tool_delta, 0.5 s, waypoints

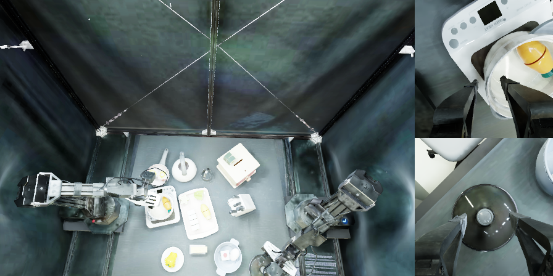R 266 1177 -34, -43 80 -42, -70 0 72, 52. L -243 1160 228, 13 99 -1, 97 -13 -22, 28. Camera 1241, 2 90 44, 100 -2 0

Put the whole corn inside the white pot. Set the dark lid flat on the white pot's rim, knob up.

R490499503501497499501 L510561438497503480522
